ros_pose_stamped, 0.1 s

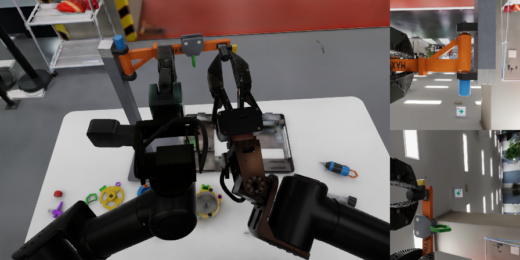R 565 -40 485, 93 13 35, -14 99 1, 18. L 583 75 485, 100 6 2, -2 -1 100, 20. Camera 144 -2 845, 56 5 -82, 1 -100 -5
right_pose: {position: {x: 0.5650, y: -0.0395, z: 0.4848}, orientation: {x: -0.035, y: 0.567, z: 0.062, w: 0.821}}
right_gripper: {position: 0.0175}
left_pose: {position: {x: 0.5827, y: 0.0748, z: 0.4848}, orientation: {x: 0.482, y: 0.510, z: 0.521, w: 0.487}}
left_gripper: {position: 0.0199}

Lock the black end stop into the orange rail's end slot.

right_pose: {position: {x: 0.5669, y: -0.0388, z: 0.4833}, orientation: {x: -0.036, y: 0.568, z: 0.062, w: 0.820}}
right_gripper: {position: 0.0000}
left_pose: {position: {x: 0.5828, y: 0.0749, z: 0.4848}, orientation: {x: 0.482, y: 0.509, z: 0.521, w: 0.487}}
left_gripper: {position: 0.0000}
